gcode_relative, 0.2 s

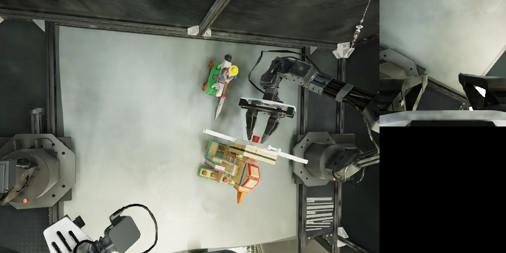R 93 -130 162, -96 30 1, 20 66 -72, 29. L -110 303 198, -5 -2 -100, -85 -52 5, 50. Camera 144 198 711, -3 -24 -97, 1 -97 24

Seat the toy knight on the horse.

T1 G91 G1 X10.9 Y-3.7 Z0.0 A0.0 B0.0 C0.0 S30.2
T2 G91 G1 X0.0 Y0.0 Z0.0 A0.0 B0.0 C0.0 S50.1
